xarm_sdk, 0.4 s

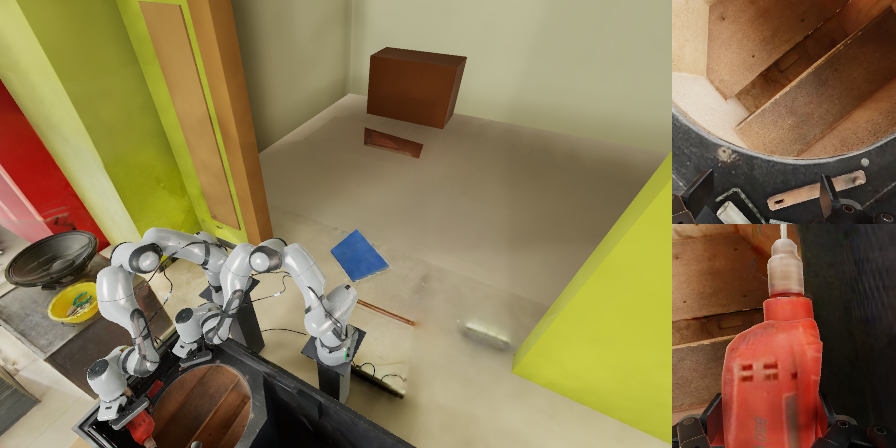R 623 -225 65, 11 15 -98, 98 -16 9, 78. L 316 -188 71, 6 -4 -100, 76 -64 8, 90. Camera 617 687 1507, -66 -36 -66, -48 88 0
right.set_servo_cartesian([623.5, -224.7, 65.4, 174.9, -9.5, 81.4])
right.set_gripper_position(743)
left.set_servo_cartesian([316.0, -188.4, 71.5, 175.7, -0.5, 50.0])
left.set_gripper_position(850)

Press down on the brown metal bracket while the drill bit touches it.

right.set_servo_cartesian([628.6, -225.4, 44.0, 174.2, -9.6, 81.7])
right.set_gripper_position(355)
left.set_servo_cartesian([316.6, -188.6, 70.6, 175.7, -0.6, 50.0])
